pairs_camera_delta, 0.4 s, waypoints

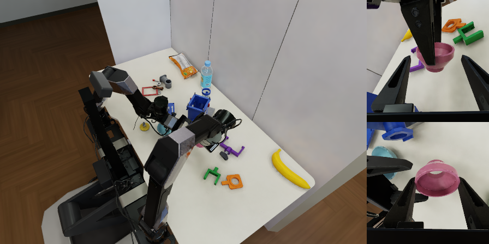R 72 75 880, -12 17 98, 70 72 -4, 59. L 40 57 889, 84 50 -20, -52 85 -4, 72. Camera 831, 0 -64 -77

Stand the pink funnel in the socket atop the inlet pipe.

R: position x=+0 y=+0 z=+0 grip=-40 | L: position x=+27 y=+16 z=-3 rotation rx=+0.1 ry=+0.1 rz=+0.1 grip=+1
